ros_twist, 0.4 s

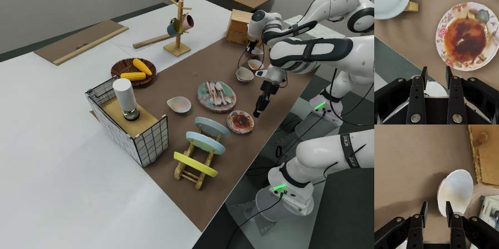R 635 -291 70, 3 -56 -83, 3 -83 56, 34. L 300 321 120, -19 52 -83, 27 -79 -56, 33. Camera 263 988 723, 31 -50 -81, -74 -66 11

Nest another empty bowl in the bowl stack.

right_twist: {linear: {x: 0.000, y: -0.048, z: -0.066}, angular: {x: 0.00, y: 0.00, z: 0.00}}
right_gripper: {position: 0.034}
left_twist: {linear: {x: 0.000, y: 0.000, z: 0.000}, angular: {x: 0.00, y: 0.00, z: 0.00}}
left_gripper: {position: 0.033}
